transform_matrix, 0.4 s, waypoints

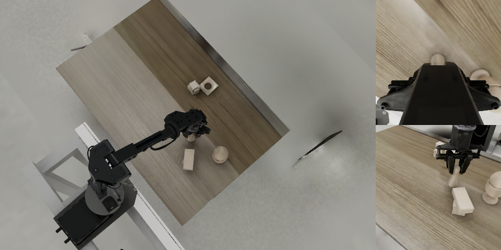R 307 -28 68, -2 1 -100, 68 -73 -2, 19. Camera 95 -251 1396, 16 18 -97, 75 -66 0
matrix: 0.734 0.678 -0.015 0.307 0.679 -0.734 0.010 -0.028 -0.005 -0.018 -1.000 0.068; gripper: 0.019

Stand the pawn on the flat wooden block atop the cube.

matrix: 0.798 0.602 0.016 0.285 0.602 -0.798 0.007 -0.044 0.017 0.004 -1.000 0.124; gripper: 0.007
